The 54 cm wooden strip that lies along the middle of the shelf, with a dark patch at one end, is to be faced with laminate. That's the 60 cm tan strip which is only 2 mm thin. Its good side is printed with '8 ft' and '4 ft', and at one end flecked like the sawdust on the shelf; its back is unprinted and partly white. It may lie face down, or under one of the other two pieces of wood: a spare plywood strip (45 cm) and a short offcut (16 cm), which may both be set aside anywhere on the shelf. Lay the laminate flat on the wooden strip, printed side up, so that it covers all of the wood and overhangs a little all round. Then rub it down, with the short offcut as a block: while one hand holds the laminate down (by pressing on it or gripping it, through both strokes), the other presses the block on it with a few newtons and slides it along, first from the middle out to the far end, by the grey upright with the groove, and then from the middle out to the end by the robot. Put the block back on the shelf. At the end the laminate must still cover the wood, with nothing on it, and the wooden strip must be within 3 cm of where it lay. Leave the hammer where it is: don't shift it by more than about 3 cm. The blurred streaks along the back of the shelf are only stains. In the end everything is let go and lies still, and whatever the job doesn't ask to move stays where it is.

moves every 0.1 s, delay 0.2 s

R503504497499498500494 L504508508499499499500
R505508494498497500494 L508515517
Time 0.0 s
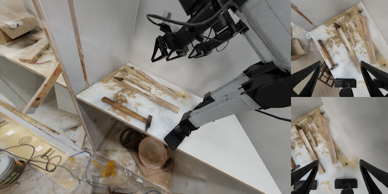C542 R595529403470588536577500563098 L527530344470589534576500566098

R509514488496494500486 L515529531498497498500
R512516484496492500489 L517536540499494498500
R514520480495490501480 L518540547499491499500
R515524477495488502485 L516541550500489499500
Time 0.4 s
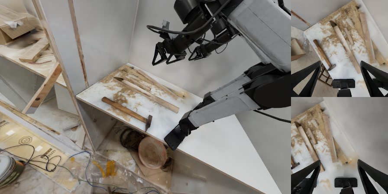C542 R596532401470590533576501566085 L532537350474591532578500563098

R515528475494487503477 L514543553500488499495
R514529473494486504485 L514545554500487499495
R511529473494485505477 L515545555500487499495
R509530472494485505485 L516545555500487499500
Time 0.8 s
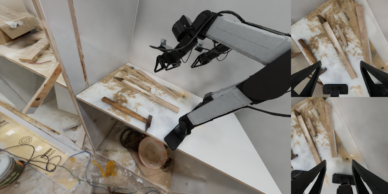C542 R603541394468592524570505572057 L540552366476593527576500565096

R508531472494485505478 L517545555500487499500
R508531472494485506485 L518545554500488499500
R507529474494486507480 L518543555500488499500
R505528475494486507487 L518540558501489499500
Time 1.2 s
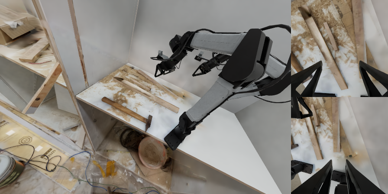C542 R608552386463592514560512579029 L548569384478595521572501570092

R502523478495487507488 L516536556502489499495
R501521480496488506494 L517535551501490499495
R500515484497491505492 L512527538500491499500
R499512486498492505500 L509520529500493500500
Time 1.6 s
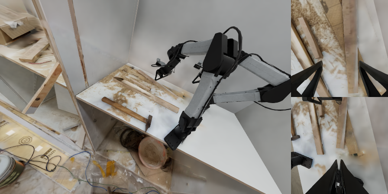C542 R611561379458591504551519584007 L555585401479596517567501574089

R499506491498495504500 L503509515500494500500
R498503494499496503500 L500502506500496501500
R498501496499497502500 L499499501499497501500
R499501496499498501500
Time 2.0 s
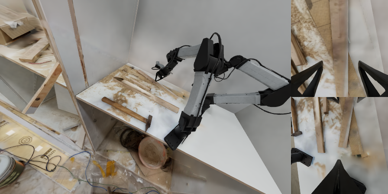C542 R612565376454589501545522586000 L558592410480596517563500577088

R500501496
R500502496 L499500498
R500502496 L499502498
R500501497 L499503497
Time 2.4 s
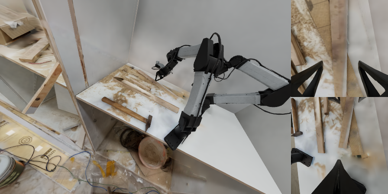C542 R612565376454589501545522587000 L558591411479596518562499578088

L499502498
hold
hold
hold
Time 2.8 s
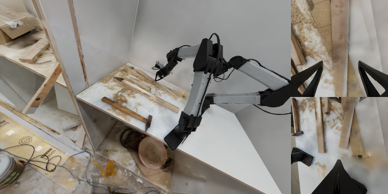C542 R611565375453588500544523587000 L558592411478596516561501579088

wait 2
L501510499500500500494
L501520498500500500494
L501528496499500499492
L501533495499499499495
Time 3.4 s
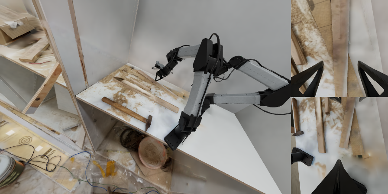C542 R611565375453588500544523587000 L558592411478596516561501579084

L501527498500499499492
L501521500501499499494
L500512502
L501508501
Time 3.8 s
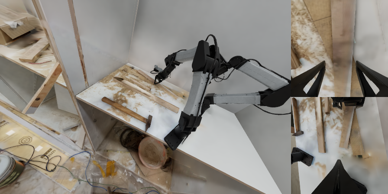C542 R612565375453588500544523587000 L558600409478597514561502579075

L501506499
L501506497
L501506497
L501506496
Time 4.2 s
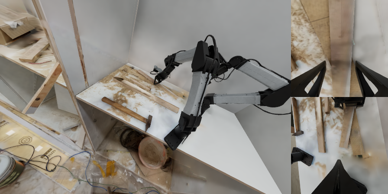C542 R612565375453588500544523587000 L558601410478596515561501579073

L501505497
L501503498
hold
hold
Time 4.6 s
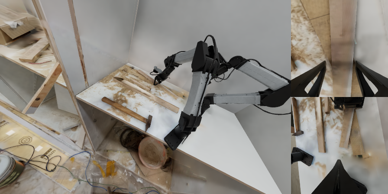C542 R612565375453588500544523587000 L558602409478597515561502579073

L501501500500501500460
L501501500500501500460
L500500499500500500460
L500500499499500500460
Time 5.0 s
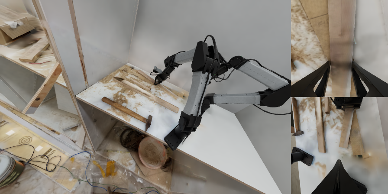C542 R612565375453588500544523587000 L558603410479597515561501579052

L500500499499500500460
L500500499500500500460
L500494500
L500489500
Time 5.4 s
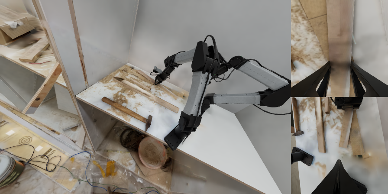C542 R612565375453588500544523587000 L558603410479596515561501579049

L499473496
L497458494
L485457473501497500490
L475458456503495500490
L462465438504493501490
L456475433504492502490
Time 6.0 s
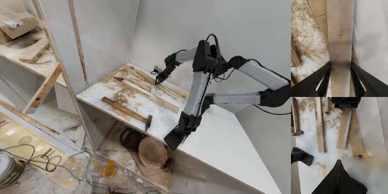C542 R612565375453588500544523587000 L558599404480597512560503580049

L457482435505493502490
L459484440506494502490
L459484441507495503490
L458484442507496503490
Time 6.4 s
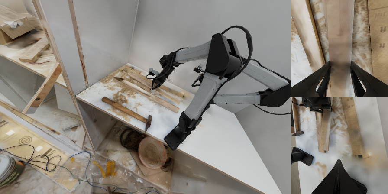C542 R612565375453588500544523587000 L545595378480598506550505586049

L458485442507496504490
L459486443506497504490
L466492454505499504490
L472497465505501504490
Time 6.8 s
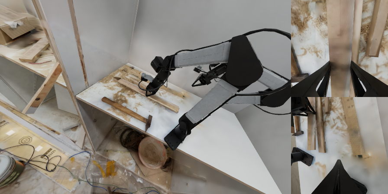C542 R612565375453588500544523587000 L533594354480598505539503592049

L482507484505504504490
L488514496505505504490
L490516506505505505490
L489517509505503505490
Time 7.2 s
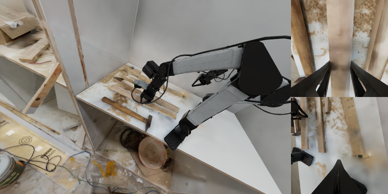C542 R612565375453588500544523587000 L527597340480598505535503593049

L488513509505502505490
L492510506503502503490
L494503504502502502490
L496502503
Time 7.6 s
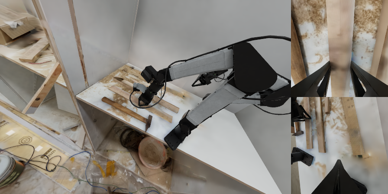C542 R612565375453588500544523587000 L525603342478597508538501593049

L496502503
L496502503
L496502503
L496502503
L496502503
L496502503
L496502502
L496502502
L497502503
L497502502
L497502502
L497500502501501502517
L497498502501501502517
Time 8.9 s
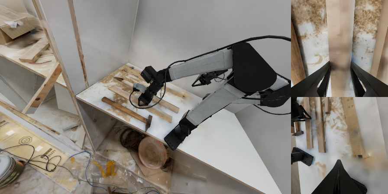C542 R612565375453588500544523587000 L525603342478597509538500593049

L497497502501501502515
L497494502
L497480502
L496467502
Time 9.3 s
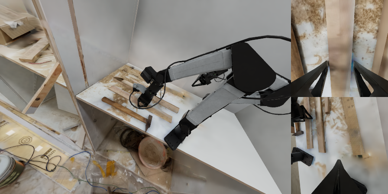C542 R612565375453588500544523587000 L525604342478597509538501592064

L501456517502500503500
L506449532503500505500
L518461551503498506506
L526474562502495505506
L528484567501492506508
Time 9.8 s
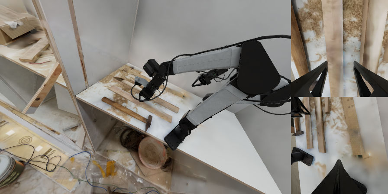C542 R612565375453588500544523587000 L526594348476597511541500591065

L525490568501489506505
L523488568502487508507
L521486569504487509505
L521485570504487509507
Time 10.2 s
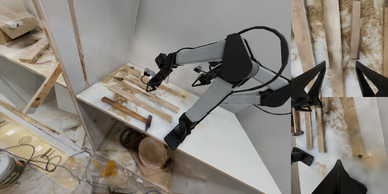C542 R612565375453588500544523587000 L537591372473596512543501590075

L521486570504488509500
L520489565503489508506
L519493559502489508500
L512503536500491507500
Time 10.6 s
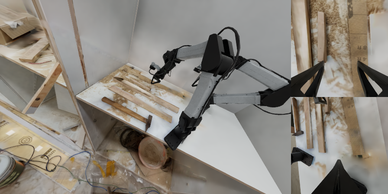C542 R612565375453588500544523587000 L546590399466593514538499593083

L504512517499492506500
L498509499498494504500
L494500498499495504500
L494493499501496504500
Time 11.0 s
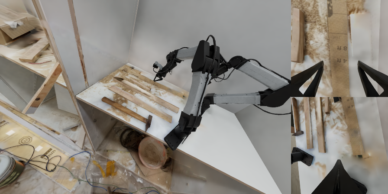C542 R612565375453588500544523587000 L552594413462592514534500594085

L494492499501497504500
L495492500500498503500
L495492499500498503500
L496493500500498503500
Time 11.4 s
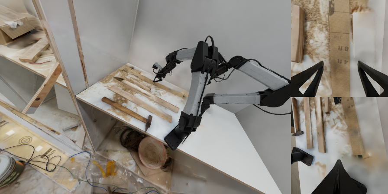C542 R612565375453588500544523587000 L552595412461591512532500595085

L497494501
L498496501
L500498500
hold
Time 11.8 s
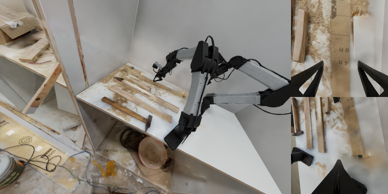C542 R612565375453588500544523587000 L551593412459590512530501595085

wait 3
L499510501
L498520502501500500500
L498527502501500500496
L498532500
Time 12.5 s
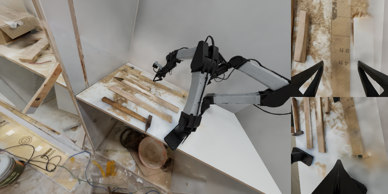C542 R612565375453588500544523587000 L550593412458590512529501596085

L499527500500500500495
L499521500
L499516500501500499495
L499516499
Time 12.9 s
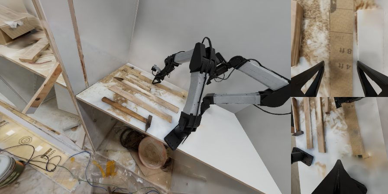C542 R612565375453588500544523587000 L550600412458590511529502596081

L500514498
L500513498
L500510498
L500509498
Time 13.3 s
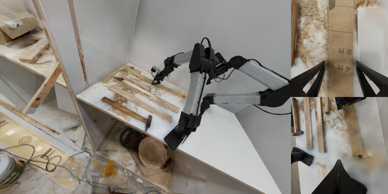C542 R612565375453588500544523587000 L550602412458590512529500596077

L500509497
L500509497
L500508497
L500506498
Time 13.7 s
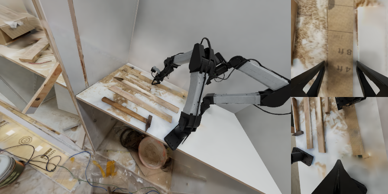C542 R612565375453588500544523587000 L550603412458590513529500596077

L500506497
L500505497
L500505497
L500506497
L500506497
L500505497
L500505497
L500505497
L500506497
L500506497498500499460
L500506497498500499460
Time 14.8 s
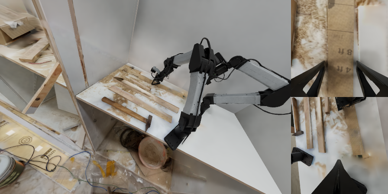C542 R612565375453588500544523587000 L550603412458590513529500596077

L501506497498500499460
L501505497498500499460
L501505498498500499460
L501506498
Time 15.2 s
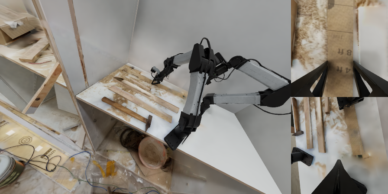C542 R612565375453588500544523587000 L550603412458590513529500596062

L501500499
L500495501500500499490
L500485501
L500475501
L497460492
L494446485501501500490
L486449461502502501490
L478452442505503501490
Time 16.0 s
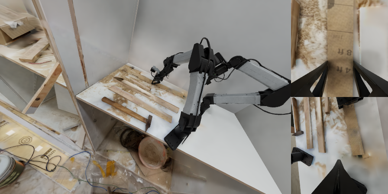C542 R612565375453588500544523587000 L549602411459591510529502596062

L471459431507504503490
L467463438510506504490
L468467449512507505490
L470470454511508505490
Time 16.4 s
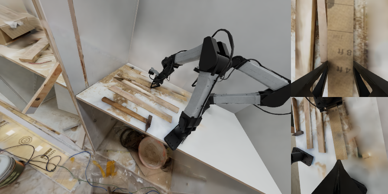C542 R612565375453588500544523587000 L543597387462592504528507596062

L476476469510507505490
L481481483509506506490
L487488497508505506490
L490493502508504505490
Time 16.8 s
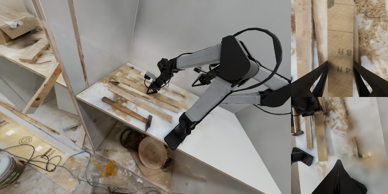C542 R612565375453588500544523587000 L536596367464593508532504595062

L492489506507502505490
L494485508507501505490
L496482508506501504490
L497482507505501504490
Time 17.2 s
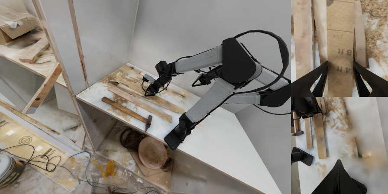C542 R612565375453588500544523587000 L534599364463592511534502594062

L497482507505501504490
L497482507505501504490
L497483507505501504490
L496485507505501504490
L497490505503501503490
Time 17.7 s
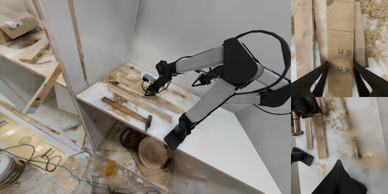C542 R612565375453588500544523587000 L534598365462592513534501594062

L497495504
L498497503
L497498503
L497498503
